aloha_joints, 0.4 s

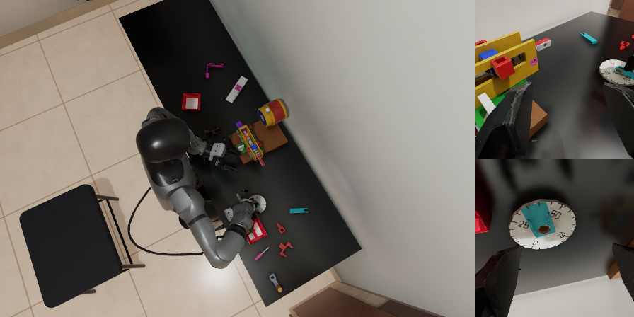R joints -36 -98 58 -34 -57 -21 24, 207 -196 66, 35 19 -92, -2 98 20, 79. L joints -15 44 -53 -43 -33 24 29, 219 -32 107, 70 -67 -26, -69 -72 0, 60. Camera 87 -322 1257, 12 25 -96, 90 -44 0
[-0.259, 0.761, -0.927, -0.754, -0.576, 0.418, 0.500, 0.75, -0.626, -1.710, 1.011, -0.586, -1.000, -0.363, 0.418, 0.98]

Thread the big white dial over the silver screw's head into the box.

[-0.262, 0.762, -0.928, -0.754, -0.576, 0.417, 0.501, 0.75, -0.523, -1.764, 1.063, -0.677, -1.225, -0.196, 0.395, 1.00]
